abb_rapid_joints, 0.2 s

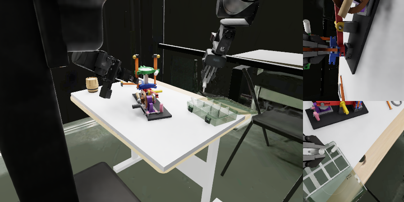R joints 119 -126 -106 -96 -70 65 13, 420 -224 161, 4 33 -94, 69 -70 -21, 14. L joints 160 146 81 -109 -137 20 -93, 241 60 118, 85 12 -51, -15 99 0, 8. Camera -279 -695 402, 59 71 -40, 77 -64 0
T_ROB_R: MoveAbsJ [119.0,-125.7,-105.8,-96.4,-70.2,65.4,12.7], vmax, fine, tool0;
T_ROB_R: g_MoveTo 13.7;
T_ROB_L: MoveAbsJ [160.4,146.0,81.2,-109.4,-136.7,19.6,-92.6], vmax, fine, tool0;
T_ROB_L: g_MoveTo 7.9;

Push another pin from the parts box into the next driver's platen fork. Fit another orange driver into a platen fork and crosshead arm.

T_ROB_R: MoveAbsJ [123.0,-126.7,-112.6,-94.4,-87.1,69.2,-3.5], vmax, fine, tool0;
T_ROB_R: g_MoveTo 0.0;
T_ROB_L: MoveAbsJ [160.2,145.9,81.3,-109.4,-136.4,19.5,-92.5], vmax, fine, tool0;
T_ROB_L: g_MoveTo 0.0;
